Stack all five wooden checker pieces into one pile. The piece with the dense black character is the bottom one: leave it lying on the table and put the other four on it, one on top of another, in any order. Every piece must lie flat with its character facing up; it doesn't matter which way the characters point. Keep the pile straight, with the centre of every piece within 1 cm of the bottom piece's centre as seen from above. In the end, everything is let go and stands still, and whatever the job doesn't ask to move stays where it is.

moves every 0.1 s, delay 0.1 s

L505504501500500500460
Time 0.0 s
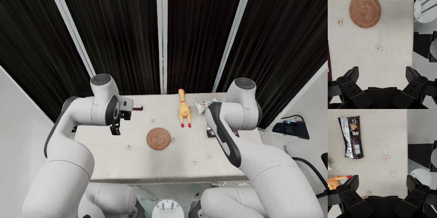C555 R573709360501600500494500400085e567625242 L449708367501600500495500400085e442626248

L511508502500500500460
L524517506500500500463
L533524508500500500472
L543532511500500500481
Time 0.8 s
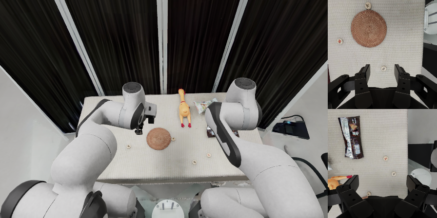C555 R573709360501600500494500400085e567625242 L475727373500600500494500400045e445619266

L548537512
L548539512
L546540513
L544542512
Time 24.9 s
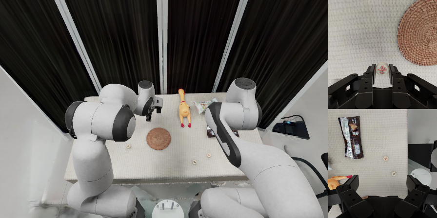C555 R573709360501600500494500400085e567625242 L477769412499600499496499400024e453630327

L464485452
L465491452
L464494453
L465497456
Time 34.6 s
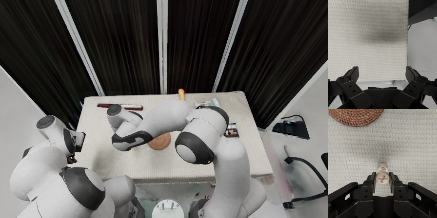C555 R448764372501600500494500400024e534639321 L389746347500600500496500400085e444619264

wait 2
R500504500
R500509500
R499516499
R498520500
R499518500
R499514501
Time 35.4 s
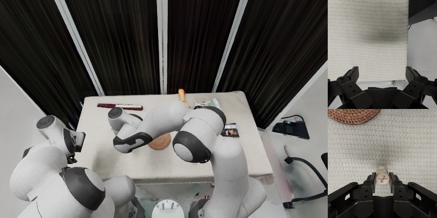C555 R448770371501600500495500400024e532641323 L389746347500600500496500400085e444619264

R499510501
R499508501
R499504501500500501521
R499502501500500501521
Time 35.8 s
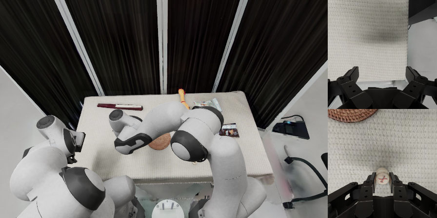C555 R448774371500600500494500400024e531643324 L389746347500600500496500400085e444619264

R499501500500500500521
R500501499500500500513
hold
hold
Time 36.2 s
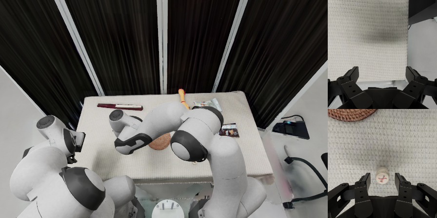C555 R447774372500600500494500400045e531643324 L389746347500600500496500400085e444619264

hold
R501493500
R501485500
R521479493
R540479486
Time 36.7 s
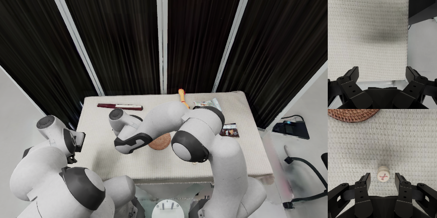C555 R448770372500600501494501400045e533640322 L389746347500600500496500400085e444619264

R559486481
R563490480
R564494479
R564495479
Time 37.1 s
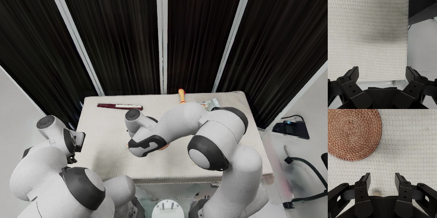C555 R472765366501600500494500400045e545629312 L389746347500600500496500400085e444619264

R564496479
R564498479
R564500479
R563502480
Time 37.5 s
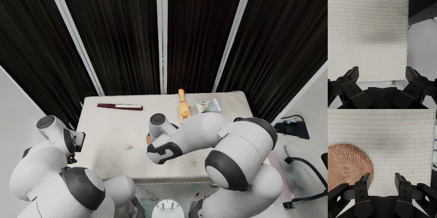C555 R500764358500600500494500400045e554621297 L389746347500600500496500400085e444619264

R564504480
R564505481
R562508482
R559510483
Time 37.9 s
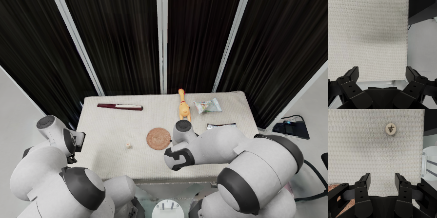C555 R527766351500600500494500400045e560618284 L389746347500600500496500400085e444619264

R548513486
R538514489
R520513495
R510513498
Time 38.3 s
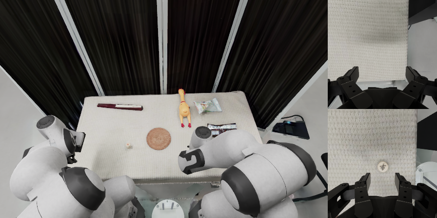C555 R546771346500600499494499400045e562617282 L389746347500600500496500400085e444619264

R501508499
R500503498
Re502500499
Re508499501
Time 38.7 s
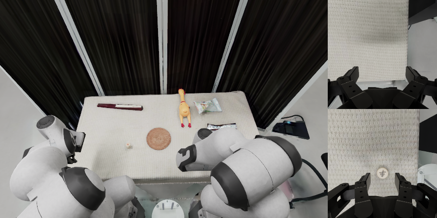C555 R547774346500600500494500400045e557618285 L389746347500600500496500400085e444619264

Re512499504
Re512499504
Re512499504
Re512499504
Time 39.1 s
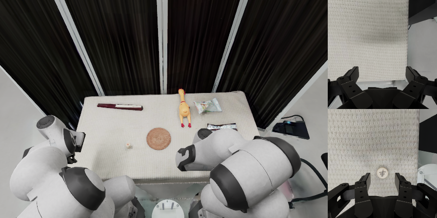C555 R547774345500600500494500400045e557618285 L389746347500600500496500400085e444619264

R500505500
R500511501
R500517501
R500518501
R500512501
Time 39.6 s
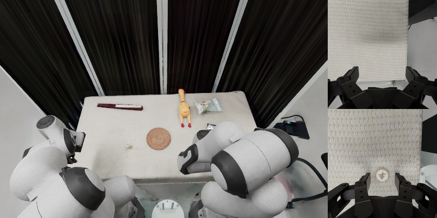C555 R547778345500600500495500400045e560619293 L389746347500600500496500400085e444619264

R500508501
R499504501500500500460
R499502501500500500460
R499500501500500500460
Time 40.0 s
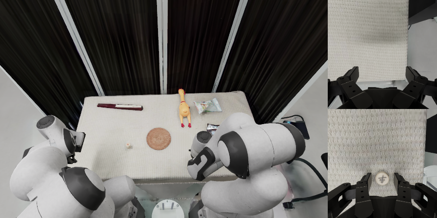C555 R547781346500600500495500400036e566620301 L389746347500600500496500400085e444619264

R500500500500500500469
R500500500500500500476
R500500500500500500476
R500500499500500500476
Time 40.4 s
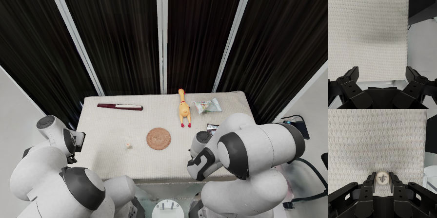C555 R547781345500600500495500400024e565620301 L389746347500600500496500400085e444619264

hold
hold
R500493500
R499485500
R490470501e469491438
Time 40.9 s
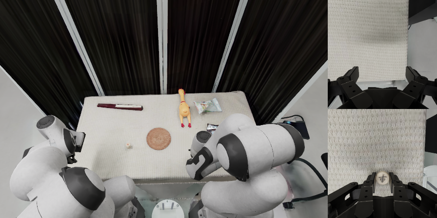C555 R548780346501600500494500400024e564620297 L389746347500600500496500400085e444619264

R480459503e475493422
R459455508e482497427
R446459513
R445478516
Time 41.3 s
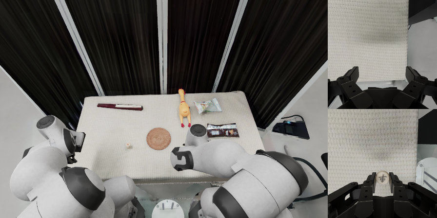C555 R536764348500600501495501400024e556618273 L389746347500600500496500400085e444619264

R446485518
R442487518
R441488518
R441492519
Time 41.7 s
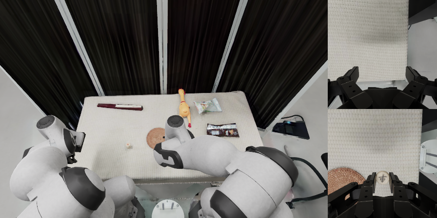C555 R511757354500600501495501400024e554619277 L389746347500600500496500400085e444619264

R441496520
R440498519
R440498520
R440500520
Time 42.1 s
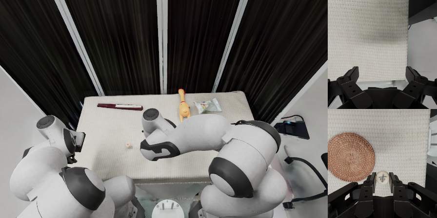C555 R486754361500600500495500400024e554621298 L389746347500600500496500400085e444619264

R440502520
R442505518
R445506518
R457509516
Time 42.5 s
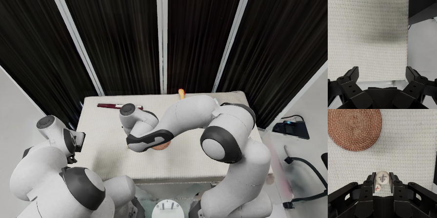C555 R461755367500600500495500400024e551631320 L389746347500600500496500400085e444619264

R466511514
R480512509
R488511505
R497507502
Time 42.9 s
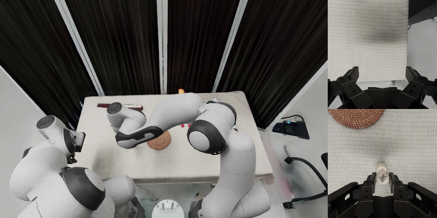C555 R448760371500600500495500400024e543640328 L389746347500600500496500400085e444619264

R499502502
hold
hold
hold
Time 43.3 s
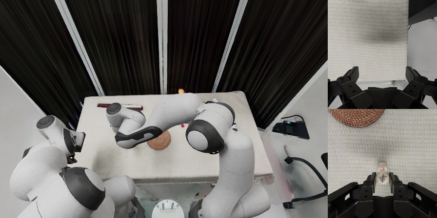C555 R448761372500600500495500400024e542641329 L389746347500600500496500400085e444619264

hold
R500506500
R500512500
R500518500
R500520501
R499517501
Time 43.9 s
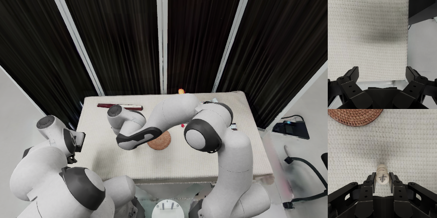C555 R448766371501600500495500400024e541643331 L389746347500600500496500400085e444619264

R499515501
R499510501
R499507501
R499503501500500500521
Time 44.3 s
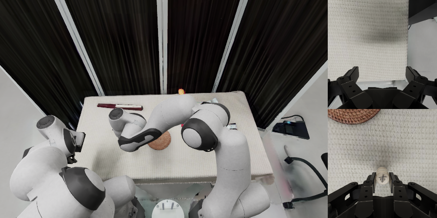C555 R448771371500600500495500400024e540645333 L389746347500600500496500400085e444619264

R499502501500500500521
R499501501500500500521
R500501501500500500513
hold
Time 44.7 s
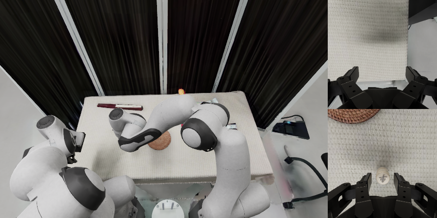C555 R448772372500600500495500400043e540646333 L389746347500600500496500400085e444619264

hold
hold
R499492500
R500484500
R503464498
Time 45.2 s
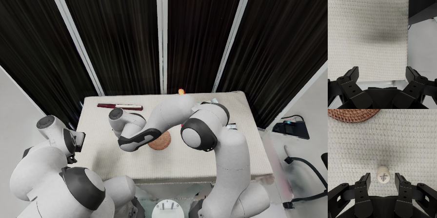C555 R447770372500600500495500400045e540645332 L389746347500600500496500400085e444619264

R506451496
R510451492500500500540
R513459488499500500540
R513477488499500500537
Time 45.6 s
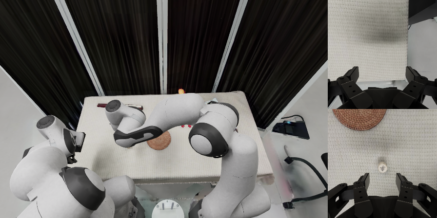C555 R449752370500600501495501400053e544636324 L389746347500600500496500400085e444619264

R511485492499500500528
R505495495499500500518
R502499498499500500509
hold
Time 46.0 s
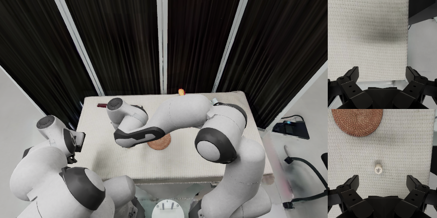C555 R452747368500600500495500400085e547631319 L389746347500600500496500400085e444619264

hold
hold
hold
hold
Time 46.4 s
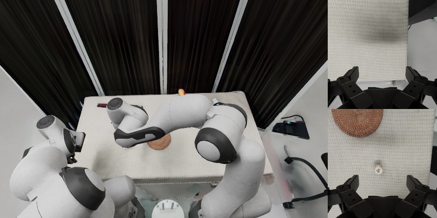C555 R452747368501600500495500400085e547631319 L389746347500600500496500400085e444619264

hold
hold
hold
hold
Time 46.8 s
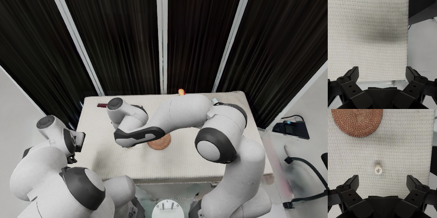C555 R453747368500600500495500400085e547631319 L389746347500600500496500400085e444619264

hold
hold
hold
hold
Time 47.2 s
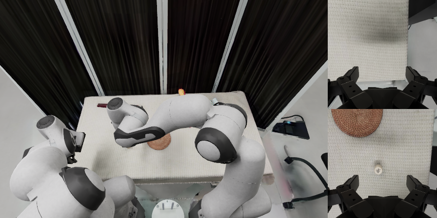C555 R453747368500600499495499400085e547631319 L389746347500600500496500400085e444619264

done
